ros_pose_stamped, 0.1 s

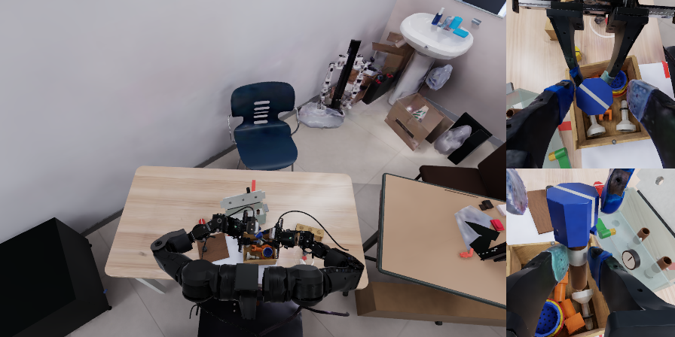R 242 -30 170, 18 90 -40, 98 -13 17, 16. L 231 -19 213, 2 -77 -63, -99 8 -14, 45. Camera -161 -4 1321, 54 1 -84, 4 -100 1
right_pose: {position: {x: 0.2423, y: -0.0299, z: 0.1696}, orientation: {x: -0.595, y: -0.586, z: -0.457, w: 0.306}}
right_gripper: {position: 0.0164}
left_pose: {position: {x: 0.2310, y: -0.0189, z: 0.2130}, orientation: {x: 0.590, y: -0.685, z: 0.332, w: 0.269}}
left_gripper: {position: 0.0451}

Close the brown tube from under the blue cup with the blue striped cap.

right_pose: {position: {x: 0.2454, y: -0.0387, z: 0.1693}, orientation: {x: -0.606, y: -0.572, z: -0.464, w: 0.299}}
right_gripper: {position: 0.0000}
left_pose: {position: {x: 0.2342, y: 0.0168, z: 0.2226}, orientation: {x: 0.616, y: -0.659, z: 0.346, w: 0.259}}
left_gripper: {position: 0.0458}
